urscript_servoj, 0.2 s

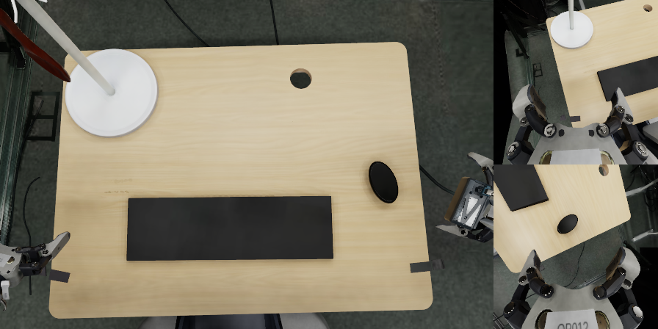R joints -121 -17 120 -107 -38 -57 39, 395 -374 178, 43 47 -77, 88 -39 26, 126. L joints 132 -60 -116 -133 45 -12 -45, 349 346 176, 77 -21 -60, -25 -97 3, 126. Camera 313 -27 873, 19 1 -98, -1 -100 -1
servoj([-2.1084, -0.3013, 2.0997, -1.8614, -0.6600, -0.9933, 0.6786]) # right
rq_move(0) # right
servoj([2.3049, -1.0447, -2.0332, -2.3165, 0.7879, -0.2121, -0.7813]) # left
rq_move(0) # left

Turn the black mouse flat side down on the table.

servoj([-2.1359, -0.0514, 1.9663, -1.8337, -0.7346, -0.9139, 0.5114]) # right
